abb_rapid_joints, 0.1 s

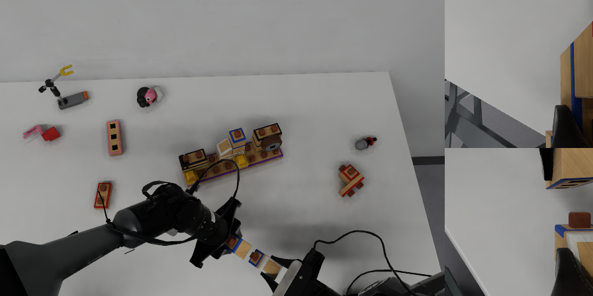R joints 116 59 -8 -73 53 112, 89 -106 107, 56 57 -60, 78 -60 16, 31. L joints -53 95 -59 -27 42 -88, 150 -29 98, -9 -42 -90, 78 -59 20, 31. Camera 5 1 853, 43 -3 -90, -6 -100 1
T_ROB_R: MoveAbsJ [115.9,59.4,-8.2,-73.2,53.0,111.9], vmax, fine, tool0;
T_ROB_R: g_MoveTo 30.8;
T_ROB_L: MoveAbsJ [-52.6,95.4,-58.6,-26.6,42.2,-88.0], vmax, fine, tool0;
T_ROB_L: g_MoveTo 31.1;

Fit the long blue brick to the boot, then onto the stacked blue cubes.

T_ROB_R: MoveAbsJ [111.8,59.4,-10.7,-71.4,51.4,105.8], vmax, fine, tool0;
T_ROB_R: g_MoveTo 19.2;
T_ROB_L: g_MoveTo 19.4;
